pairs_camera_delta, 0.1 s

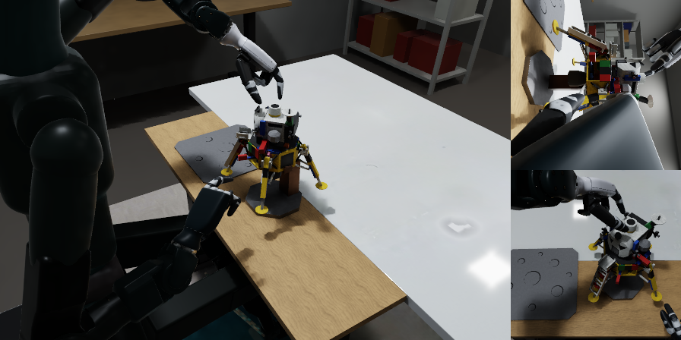R -54 35 942, 41 -50 76, 3 -83 -56, 27, tips -30 57 214, -22 101 207, -28 67 143, -46 80 131, -69 90 130. L 35 -167 998, 34 94 -4, 85 -28 44, 48, tips 4 57 219, 0 124 214, 16 74 153, 34 84 140, 58 94 142. Camera 747, -1 -81 -58

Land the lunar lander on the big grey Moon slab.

R: position x=+0 y=+0 z=+0 rotation rx=+0.1 ry=-0.1 rz=+0.1 grip=+8 thumb thumb_x=+0 thumb_y=+0 thumb_z=+0 index index_x=+0 index_y=-1 index_z=+0 middle middle_x=+0 middle_y=+0 middle_z=+0 | L: position x=+2 y=-2 z=-3 rotation rx=+0.9 ry=+0.3 rz=-0.1 grip=-3 thumb thumb_x=+0 thumb_y=+0 thumb_z=+0 index index_x=+0 index_y=+0 index_z=+0
